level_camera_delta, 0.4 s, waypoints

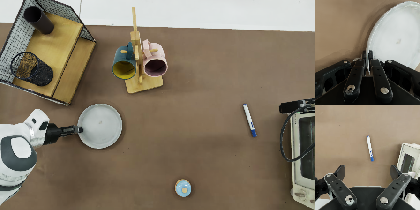R 395 560 65, -3 100 2, 100 3 6, 88. L -312 849 7, 50 86 10, 84 -51 17, 7. Camera 864, 1 99 13, 100 -1 0

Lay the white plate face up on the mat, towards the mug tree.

L500499501500500499494
